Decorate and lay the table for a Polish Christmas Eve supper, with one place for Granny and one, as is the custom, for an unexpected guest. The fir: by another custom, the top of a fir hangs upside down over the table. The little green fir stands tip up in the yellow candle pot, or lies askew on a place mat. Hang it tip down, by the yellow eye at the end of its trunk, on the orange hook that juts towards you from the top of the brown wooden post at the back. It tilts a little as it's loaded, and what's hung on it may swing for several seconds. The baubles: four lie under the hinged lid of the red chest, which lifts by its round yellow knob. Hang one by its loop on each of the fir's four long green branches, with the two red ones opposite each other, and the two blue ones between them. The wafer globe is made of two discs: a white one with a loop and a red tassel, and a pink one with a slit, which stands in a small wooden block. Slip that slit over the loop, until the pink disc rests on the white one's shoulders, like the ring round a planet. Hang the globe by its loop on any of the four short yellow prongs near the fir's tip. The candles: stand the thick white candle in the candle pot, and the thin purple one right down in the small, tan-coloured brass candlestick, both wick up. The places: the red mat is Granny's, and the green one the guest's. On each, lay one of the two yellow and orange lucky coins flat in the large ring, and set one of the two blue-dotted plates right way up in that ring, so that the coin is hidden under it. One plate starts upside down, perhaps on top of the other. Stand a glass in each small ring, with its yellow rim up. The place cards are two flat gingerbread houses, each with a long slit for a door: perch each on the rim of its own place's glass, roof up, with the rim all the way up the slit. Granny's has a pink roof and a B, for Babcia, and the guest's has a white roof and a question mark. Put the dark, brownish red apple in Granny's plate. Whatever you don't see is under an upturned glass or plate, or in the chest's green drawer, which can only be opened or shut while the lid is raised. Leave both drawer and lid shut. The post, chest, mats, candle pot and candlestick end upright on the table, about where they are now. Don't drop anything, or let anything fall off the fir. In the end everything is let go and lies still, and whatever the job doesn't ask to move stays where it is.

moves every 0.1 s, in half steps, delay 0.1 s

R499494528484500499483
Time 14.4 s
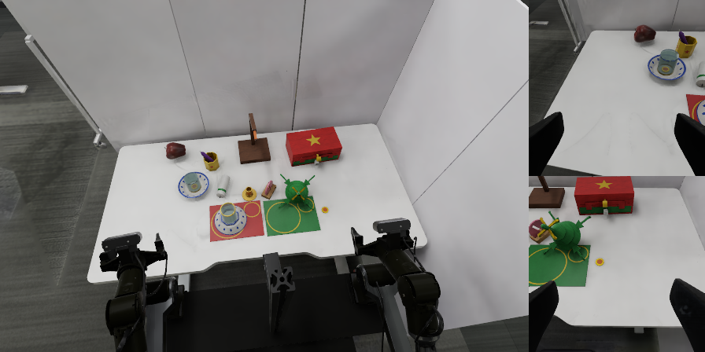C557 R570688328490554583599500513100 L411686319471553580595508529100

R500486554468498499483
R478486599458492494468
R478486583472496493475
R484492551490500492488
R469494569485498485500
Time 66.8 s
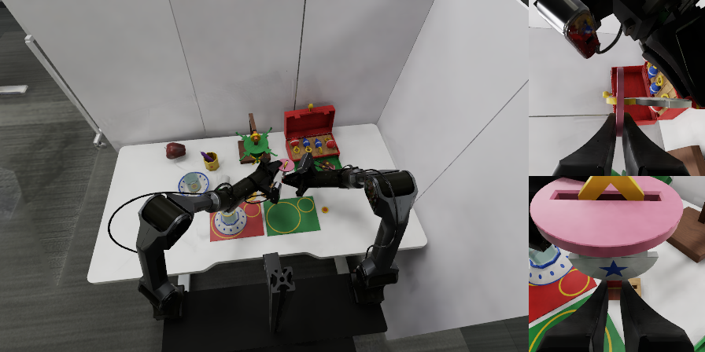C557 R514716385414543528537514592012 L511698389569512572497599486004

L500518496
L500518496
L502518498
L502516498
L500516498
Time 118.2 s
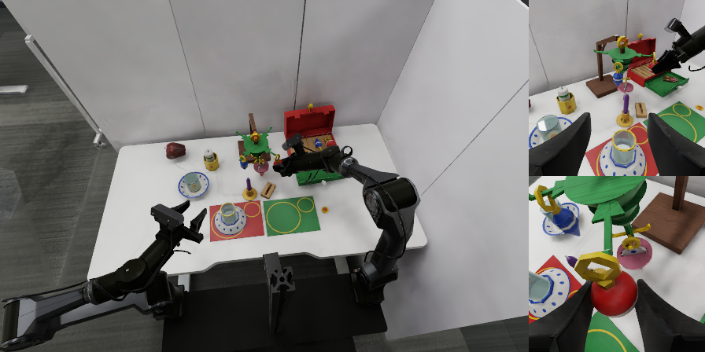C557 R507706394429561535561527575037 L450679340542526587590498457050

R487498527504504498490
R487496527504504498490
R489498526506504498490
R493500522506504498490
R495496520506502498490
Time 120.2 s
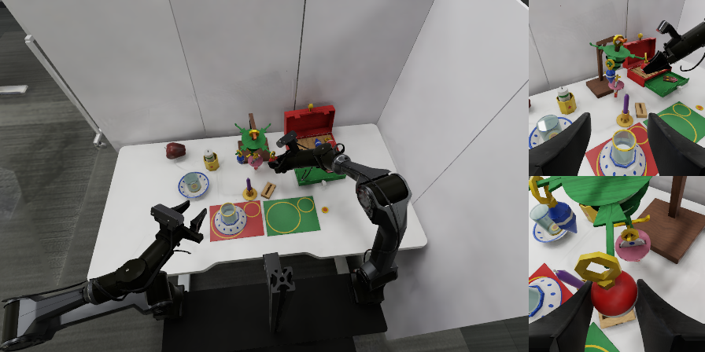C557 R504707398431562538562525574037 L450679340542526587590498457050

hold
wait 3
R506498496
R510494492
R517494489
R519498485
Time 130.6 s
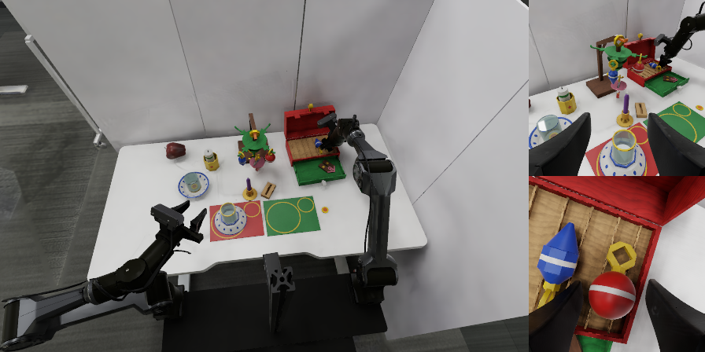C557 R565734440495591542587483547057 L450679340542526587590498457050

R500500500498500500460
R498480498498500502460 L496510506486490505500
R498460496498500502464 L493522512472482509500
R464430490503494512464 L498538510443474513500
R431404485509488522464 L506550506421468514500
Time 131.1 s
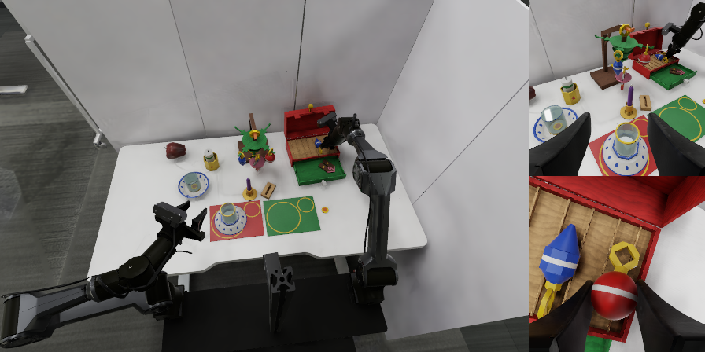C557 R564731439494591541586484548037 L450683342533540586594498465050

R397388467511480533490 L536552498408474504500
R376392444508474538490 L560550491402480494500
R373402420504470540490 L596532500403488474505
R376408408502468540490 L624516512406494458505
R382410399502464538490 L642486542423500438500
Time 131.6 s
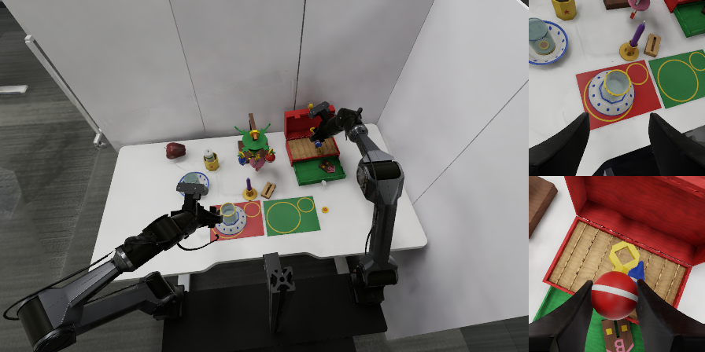C557 R542709430465582545580501561037 L462692343525586544597477489054

R385412393502462538490 L645462569437502427500
R383414389504458538490 L628440602457500422500
R383414389506456540490 L609424621474498421500
R377414392512452541490 L578416638490494421500
R372412398516448543490 L555410649497492424500
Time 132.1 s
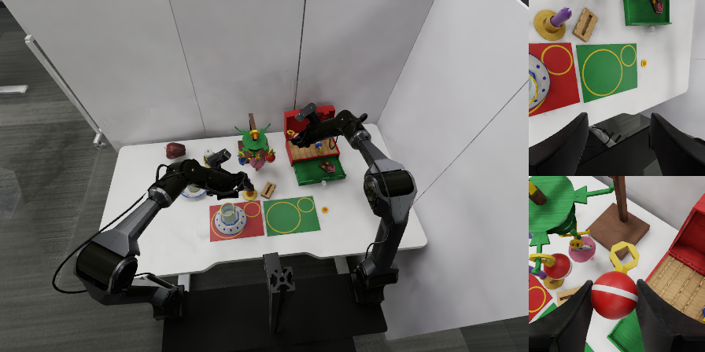C557 R519691410434567534557516580037 L486685364565574516574433506054

R368412412522446541490 L525408651507488428500
R365412422524444541490 L505408648513486433500
R391430441521456533490 L491424616516488449500
R416446460517466527490 L488438586516490463500
R453470478509480516490 L490456546511494478500
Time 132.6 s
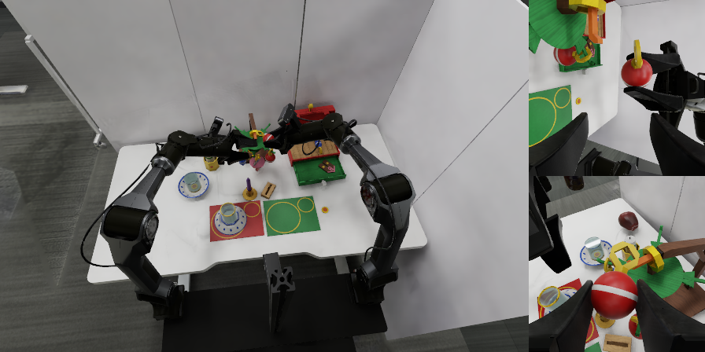C557 R495676397412544519526511596037 L487674391587543526542410509054

R477486487504490508490 L497468522509498486500
R490492492500494504490 L498474508506500492500
R494494492 L498478504506500494500
R494494492 L500480504506500496500
R494494492 L500480504506500496500
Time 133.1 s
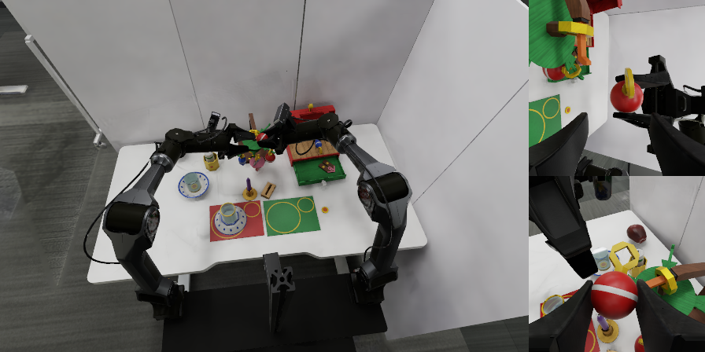C557 R493675396410541517523510597037 L487672393588539527538408508054

R496494494 L500482504
R496496496 L498488502
R498498496 L498492500
L498496500
hold
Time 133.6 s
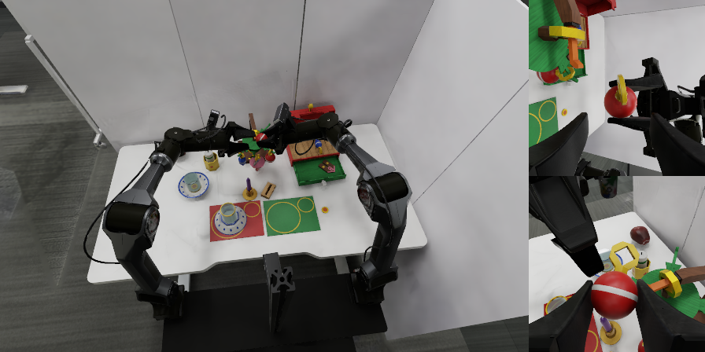C557 R493674396410540515521511597037 L487670394589537528537407506054

hold
L512498503502502498500
L522500507506506496500
L532506511506506496500
L538514512502504496500
L540518510
L536518512
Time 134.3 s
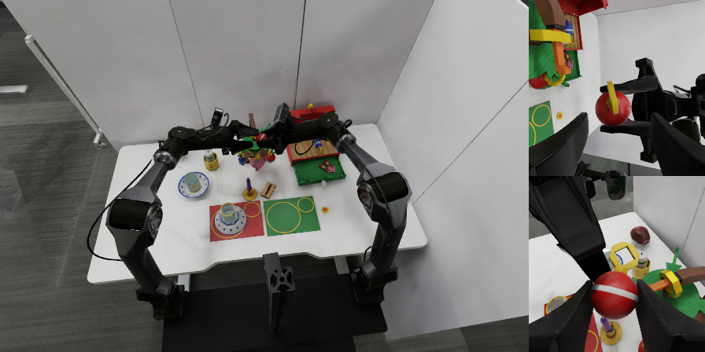C557 R493674396410540515521511597037 L492670395591534526534406502054

L529518513
L525518515
L521518513
L518516511
L512514509
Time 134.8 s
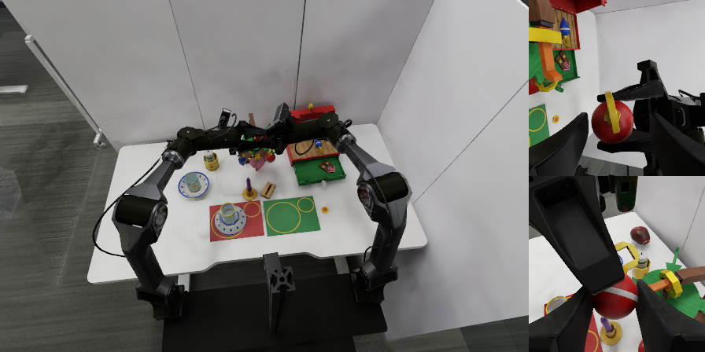C557 R493674396410540515521511597037 L496672396591533526534406502054

L508512506
L506510506
L506510504
L506510504500500502460
L506510504500500502460
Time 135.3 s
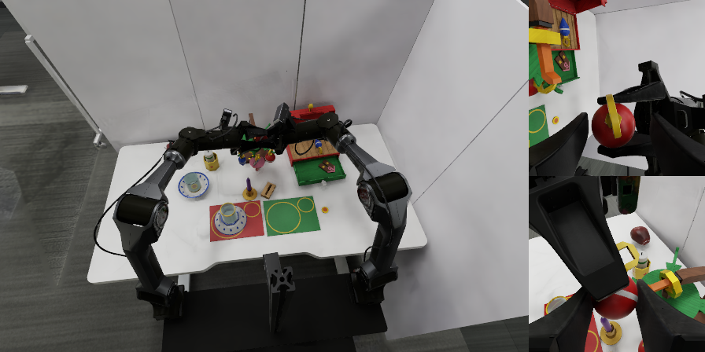C557 R493674396410540516521511597037 L496672397590534526534406502040

L504506502500500500460
L504502502500500500464
L504502500500500500464
L504502500500500500464
L504502500
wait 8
R498500498500500500520
R496500498500500500520
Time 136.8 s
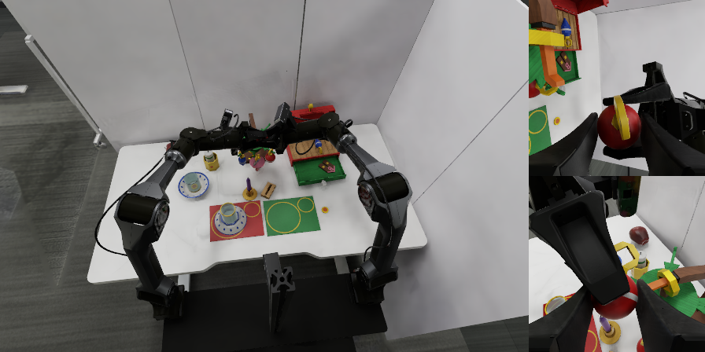C557 R493674396410540516522511597039 L497673397590534526535406502037

R496500498500500500516
R506500506 L492498502
R510500510 L490496502
R510500508 L490496502
R508500508 L492496500
R522492503 L494496500
R540484502 L496496498
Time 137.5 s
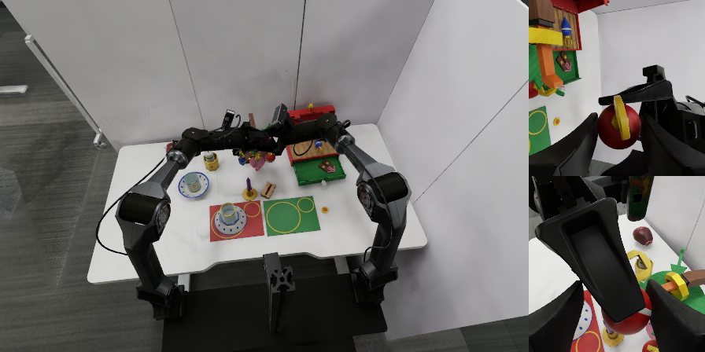C557 R492674395410540514520511597055 L498674398590534526535406502037

R558476497 L498496496
R569466489 L500498496
R551476488 L480490509512500505490
R528486491 L459484522524496511490
R510496494 L420484548547492526490
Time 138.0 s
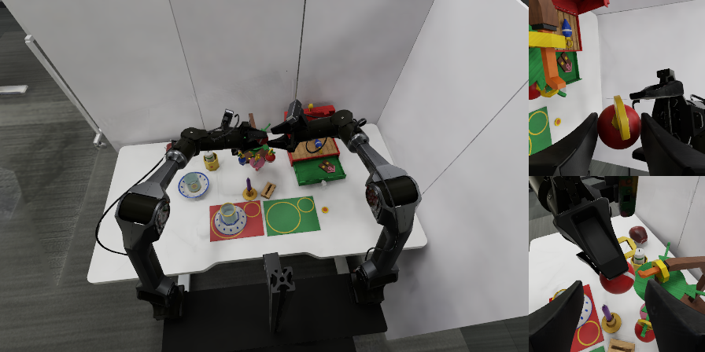C557 R502670394409539516522511597055 L495673399590534528536407499037

R506498496 L391486567564490539490
R506498496 L376512581570490551490
R506498496 L374536586567492559490
R504498498 L388570585561498567490
R502498498 L400598586555502571490
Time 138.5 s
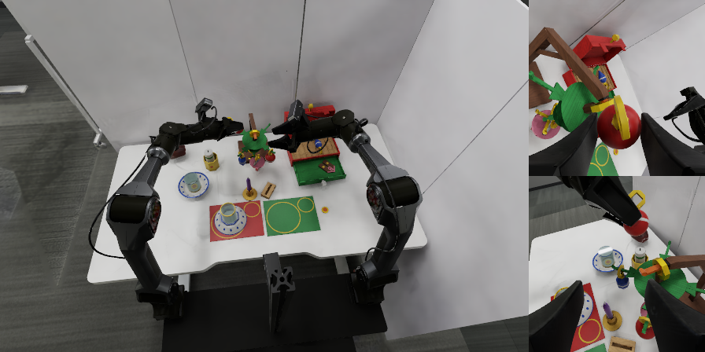C557 R502670394410540515521511597055 L473675412576544548563431464037

L424616583549512572490
L442618579547518574490
L471602573549528570490
L491586568551534568490
L515556563551538560490
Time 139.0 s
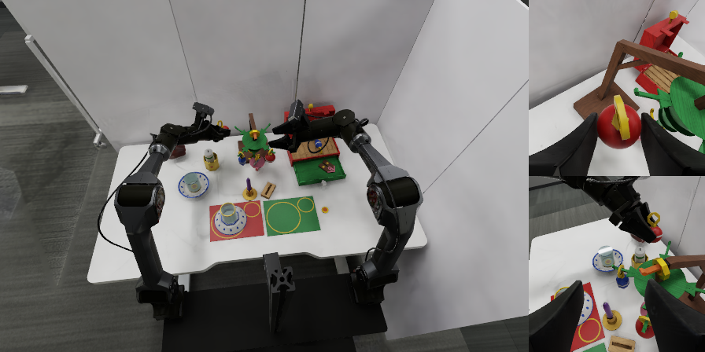C557 R502670394410540515521511597055 L462696427560558556576482437037

L533536558552540556490
L534516542540532542490
L529508529531524529490
L515506519517512517490
L507506512510504508490
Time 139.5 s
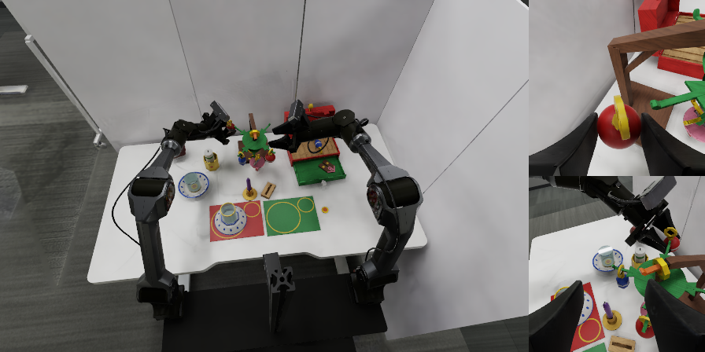C557 R502670394410540515521511597055 L467699434557558558560519422037

L504510508
L504510508
L504510506
L504510506
L504508504
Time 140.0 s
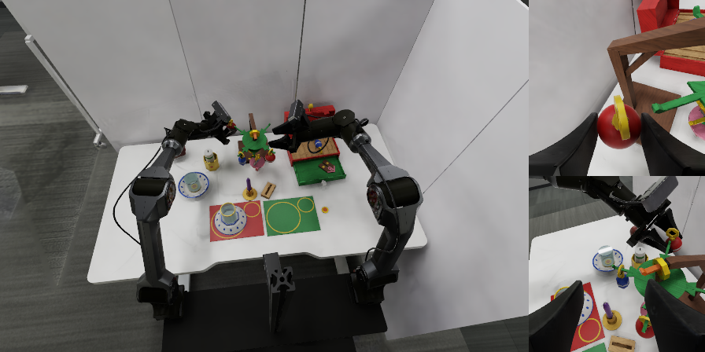C557 R502670394410540515521511597055 L467700435557558559559521422037

L502504502
hold
hold
hold
L504502494498498500490
L511504488496496500490
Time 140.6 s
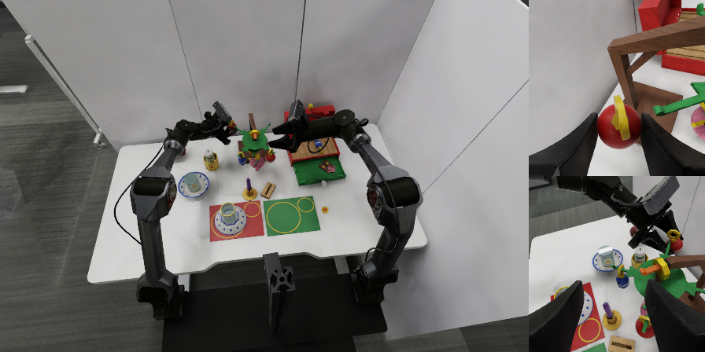C557 R502670394410540515521511597055 L468700435556558559559522422037

L515506483494494500490
L517502479494492498490
L515496481498494498490
L513494483
L513494485
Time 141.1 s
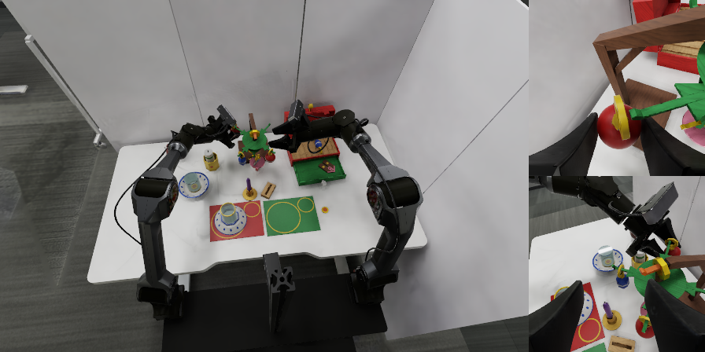C557 R502670394410540515521511597055 L471703432554560559562520424037

L513496485
L517496485
L519494483
L517494483
L517494485
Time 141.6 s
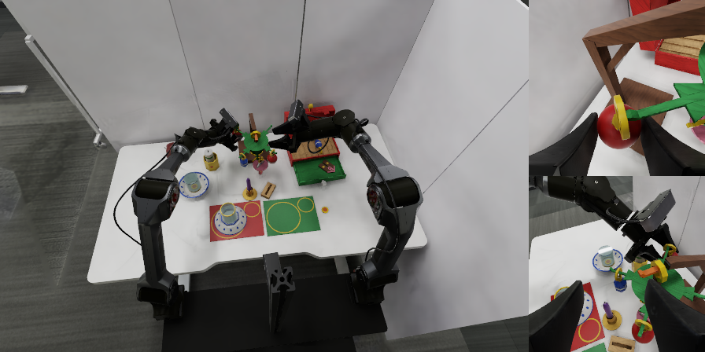C557 R502670394410540515521511597055 L473705430553560560563520425037

L515492487
L513490489
L511488488
L511488488
L511486488
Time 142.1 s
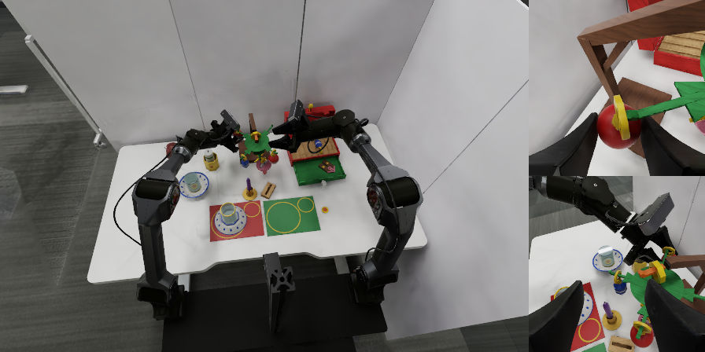C557 R502670394410540515521511597055 L473706430553560560563520425037

L510486490
L510490492
L508494494
L504498496
hold
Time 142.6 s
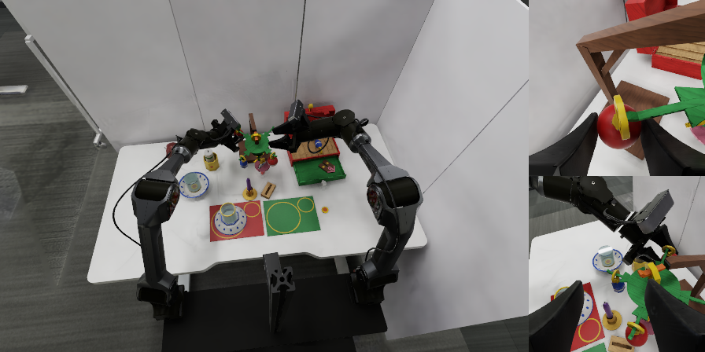C557 R502670394410540515521511597055 L474704429553559561563520425037

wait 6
L498496498
L496492498
L496490498
L494490498
L492492500
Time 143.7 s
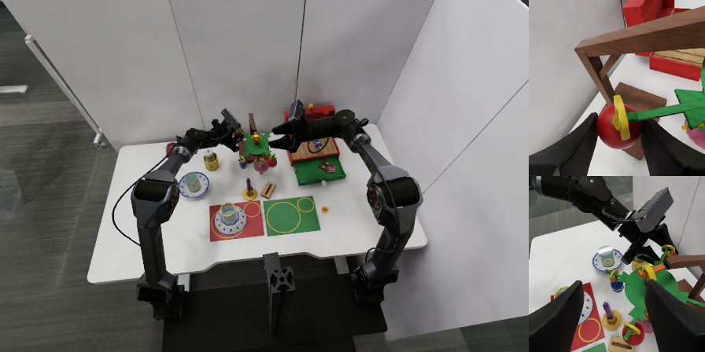C557 R502670394410540515521511597055 L475703429554559560562520424037

L492496502
L492498502
L492500502
L492500504
L492500504
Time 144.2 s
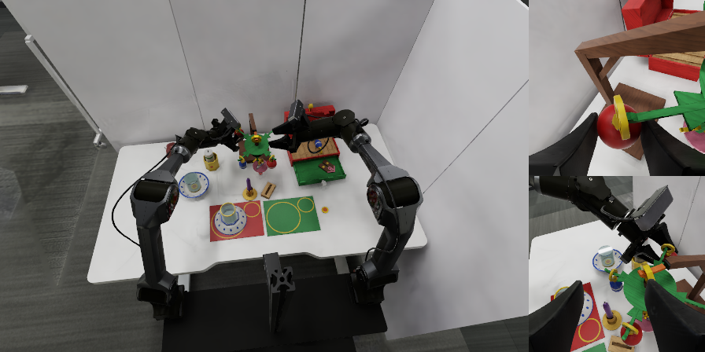C557 R502670394410540515521511597055 L475702428554559560562520424037

L494500504
L494498504
L494498504
L494498504
L496498504
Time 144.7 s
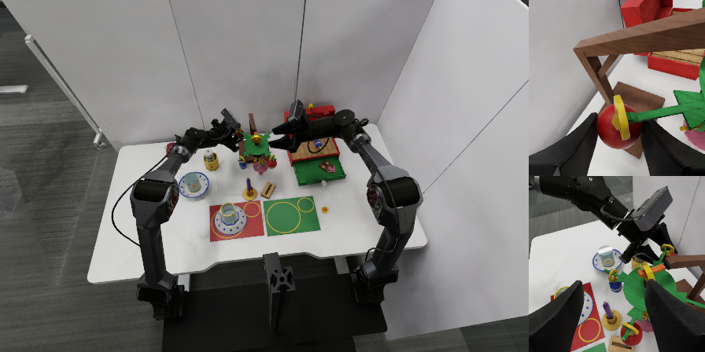C557 R502670394410540515521511597055 L475702428554559560562520424037

L498498504
L498498502
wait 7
L496496504
L492492506498498500490
L490490510
L488492507
L492498504
L496504502
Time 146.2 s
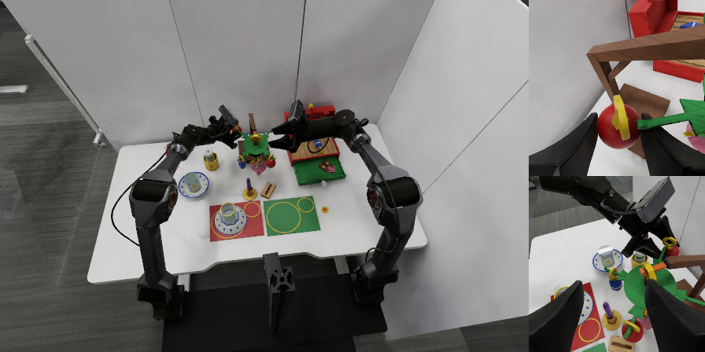C557 R502670394410540515521511597055 L472699430553559561563520425037

L500508500
L502508500
L502510500
L500510498
L500510498
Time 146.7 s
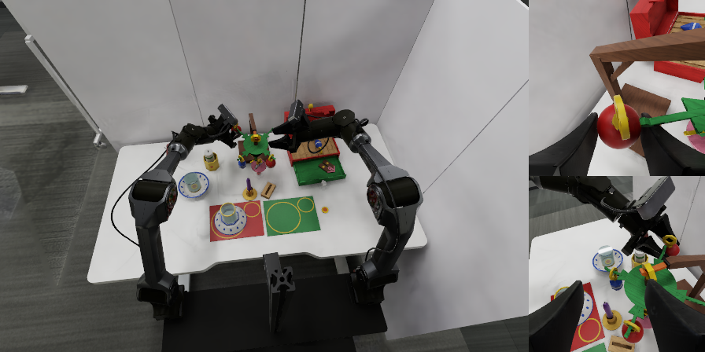C557 R502670394410540515521511597055 L472699430554559560563520425037

L500510500
L500510500
L500508500
L500504500
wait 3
L502502496502510500490
L502504492504520500490
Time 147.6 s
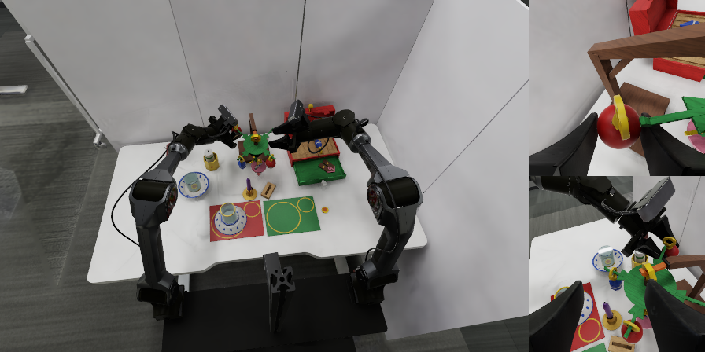C557 R502670394410540515521511597055 L472700430554560559562519424037

L509504488504520500490
L515500487504512500490
L519498487504504498490
L521500485
L525502479
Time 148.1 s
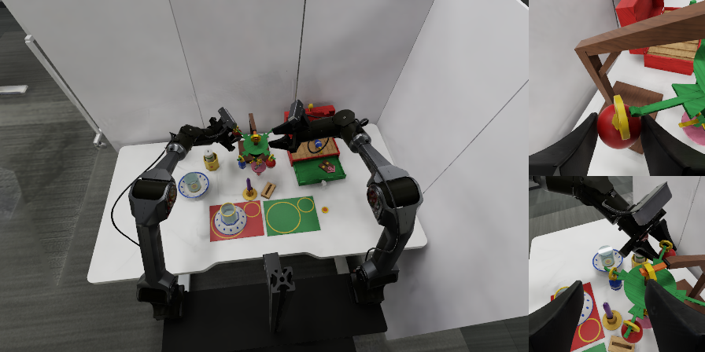C557 R502670394410540515521511597055 L473703427559560555556519419037

L525498481
L523496483
L525496485
L523492487
L521490487504506500490
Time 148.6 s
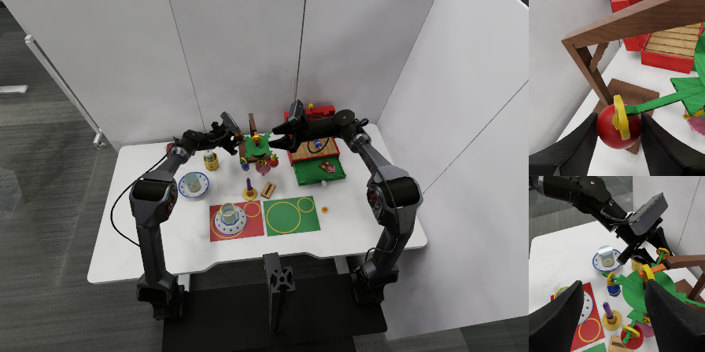C557 R502670394410540515521511597055 L474705426557559557558519421037

L519486487504506500490
L519486489
L519486489
L519486489
L514490491
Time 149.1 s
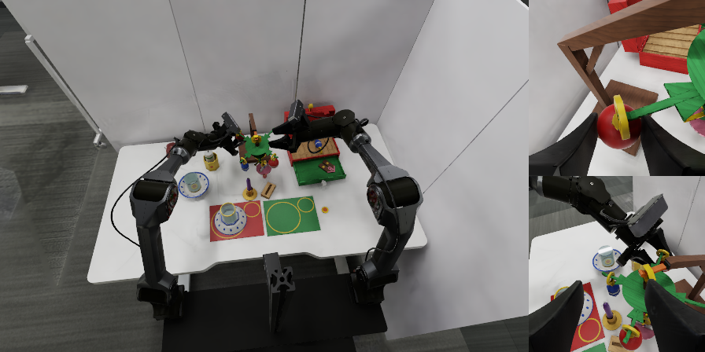C557 R502670394410540515521511597055 L477704425558559556556521420037

L502496496
L496500500
L494500502
L494500502
L496500502
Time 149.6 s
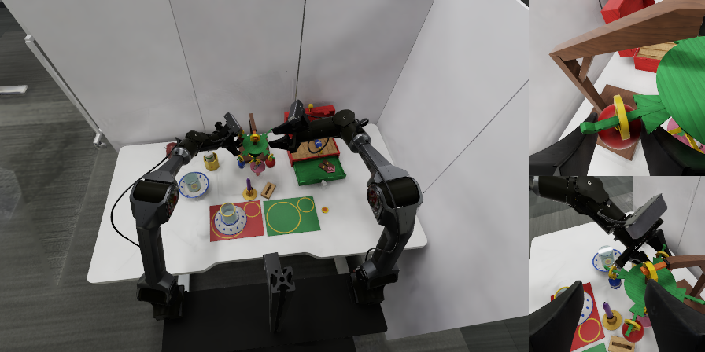C557 R502670394410540515521511597055 L478704424559559556555521419037

hold
hold
hold
hold
hold
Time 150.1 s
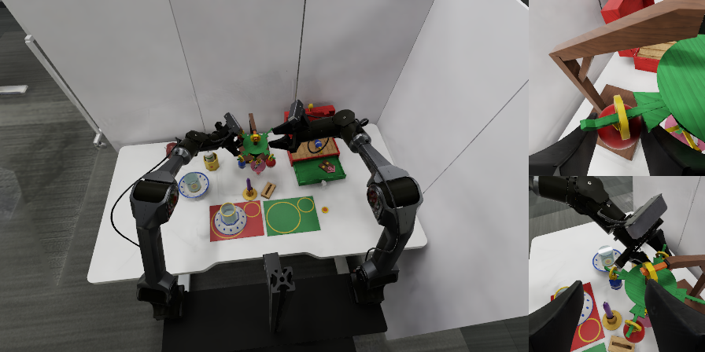C557 R502670394410540515521511597055 L478704424559559556555521419037

hold
hold
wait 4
L498500500500500500514
L500500500500500500512
R511524517490508492500 L487488487500498500509
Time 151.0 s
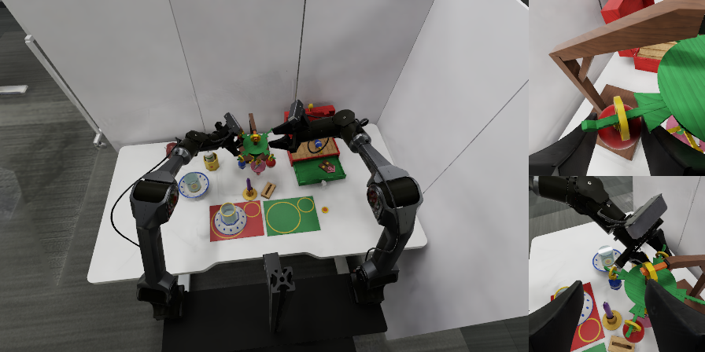C557 R502670394410540515521511597055 L478704424559558556555521419048

R523548531483518483500 L473476477
R548588556469534471500 L456460456496496500500
R569618579462548462500 L447450442492494500500
R586630592460558458495 L436450407480480503500
R596630594462564456495 L429454381468466505500
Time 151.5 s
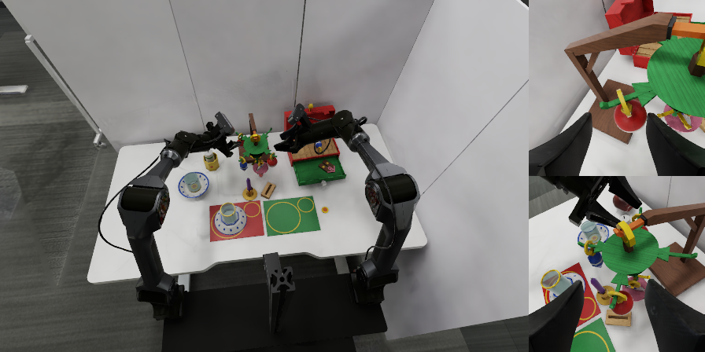C557 R511687402423561522543523587054 L469695415556560557560518422048

R606622595470568459494 L418466364466454504500
R612614597476570459500 L412474362468448505500
R620604599484572461495 L408486362472442503500
R624598602492574462500 L400492365478436503500
R627586604502574466500 L394500369486432499500
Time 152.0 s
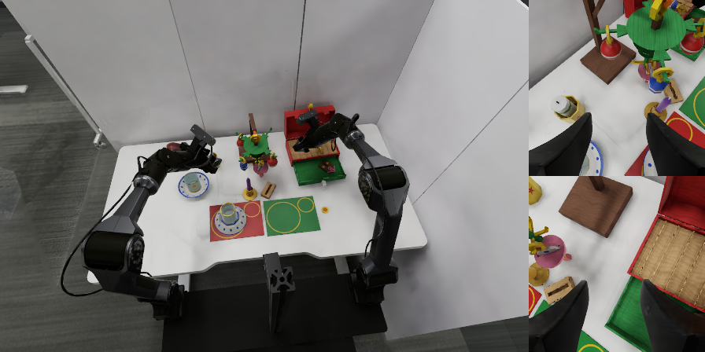C557 R533711419459584535583517553045 L453687384535574558583504444048

R627576606509574468500 L392506371492430500500
R602554589513558477500 L389514379500428496500
R577534572515544483500 L389518383508426496500
R542514546512524491500 L412518412510440494500
R519500529510512496500 L433512441512454497500
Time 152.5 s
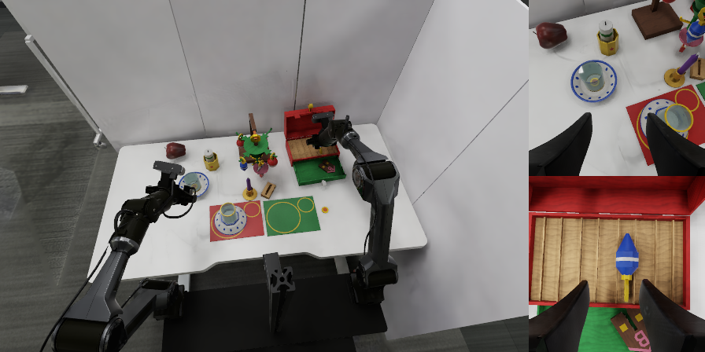C557 R552724434490587548598501519045 L431690357506575566600500491048

R507496520508504498500 L465504474510478498500
R503494518506502500500 L484498495508490500500
R501496516 L494494506506498502500
R503496514 L496494510
R502498510 L498494510
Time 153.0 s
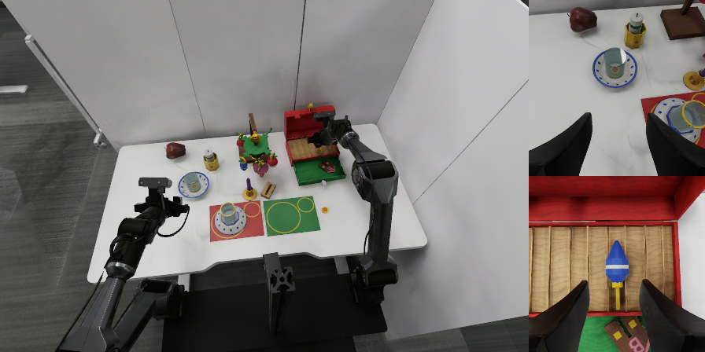C557 R553723435491587549598500518045 L427691353500573569600499500048

R502498508 L498494510
R502498504 L498496508
L498498504
hold
hold
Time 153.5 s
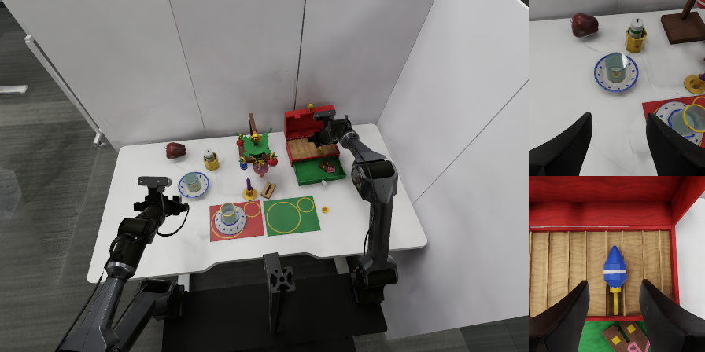C557 R553723436492586550598499517045 L427690354500571570600500500048

hold
R500508506
R499518512498500500500
R499526518
R497530518
R497530514
R497528514
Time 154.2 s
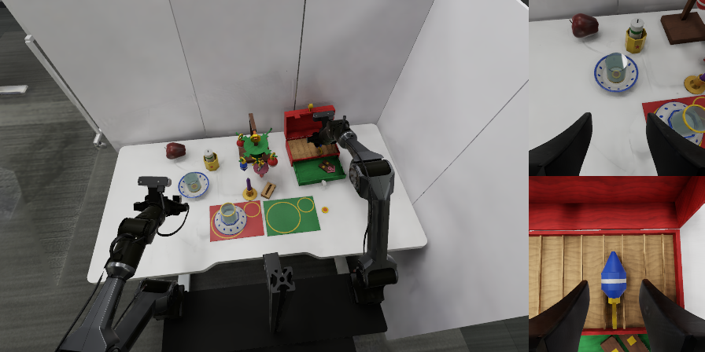C557 R553728439492586550599499517045 L427690354500571571600500500048

R497522512
R497520512
R498516508
R498512506
R498506504
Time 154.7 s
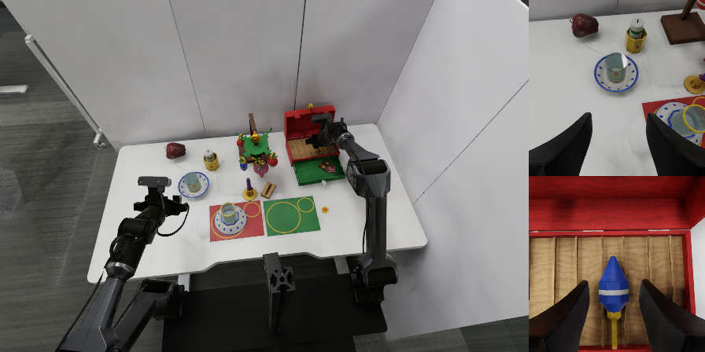C557 R553732441492587549599499517045 L427690354500571571600500500048

hold
hold
hold
hold
R500500500500500502460
R500500500500500502460
